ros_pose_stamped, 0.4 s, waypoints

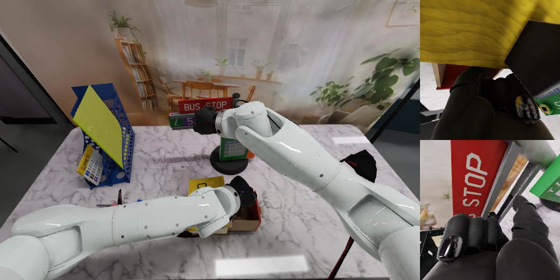R 599 -8 271, 63 -9 -77, -25 -97 -8, 54, tips 4 -103 205, 11 -173 203, -3 -121 122, 12 -123 89, 27 -118 103. L 367 -122 82, -7 -23 -97, 90 -44 4, 7, tips -3 132 210, -14 145 195, -22 118 121, -8 119 114, 8 117 107. Camera 90 -12 704, 68 0 -73, 0 -100 0
right_pose: {position: {x: 0.5988, y: -0.0078, z: 0.2712}, orientation: {x: 0.931, y: -0.131, z: 0.340, w: 0.003}}
right_gripper: {position: 0.0539}
right_thumb: {thumb_x: 0.0041, thumb_y: -0.1033, thumb_z: 0.2049}
right_index: {index_x: 0.0108, index_y: -0.1726, index_z: 0.2031}
right_middle: {middle_x: -0.0027, middle_y: -0.1213, middle_z: 0.1216}
right_ring: {ring_x: 0.0122, ring_y: -0.1229, ring_z: 0.0888}
right_little: {little_x: 0.0274, little_y: -0.1185, little_z: 0.1030}
left_pose: {position: {x: 0.3666, y: -0.1224, z: 0.0815}, orientation: {x: 0.844, y: 0.522, z: -0.091, w: 0.080}}
left_gripper: {position: 0.0068}
left_thumb: {thumb_x: -0.0033, thumb_y: 0.1319, thumb_z: 0.2097}
left_index: {index_x: -0.0141, index_y: 0.1454, index_z: 0.1949}
left_middle: {middle_x: -0.0221, middle_y: 0.1181, middle_z: 0.1207}
left_ring: {ring_x: -0.0079, ring_y: 0.1186, ring_z: 0.1139}
left_little: {little_x: 0.0075, little_y: 0.1166, little_z: 0.1067}

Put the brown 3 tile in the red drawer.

right_pose: {position: {x: 0.5985, y: -0.0073, z: 0.2715}, orientation: {x: 0.931, y: -0.131, z: 0.340, w: 0.003}}
right_gripper: {position: 0.0570}
right_thumb: {thumb_x: 0.0047, thumb_y: -0.1037, thumb_z: 0.2047}
right_index: {index_x: 0.0111, index_y: -0.1721, index_z: 0.2029}
left_pose: {position: {x: 0.3666, y: -0.1228, z: 0.0817}, orientation: {x: 0.845, y: 0.521, z: -0.091, w: 0.082}}
left_gripper: {position: 0.0221}
left_thumb: {thumb_x: -0.0089, thumb_y: 0.1250, thumb_z: 0.2135}
left_index: {index_x: -0.0164, index_y: 0.1493, index_z: 0.1974}
left_middle: {middle_x: -0.0221, middle_y: 0.1182, middle_z: 0.1206}
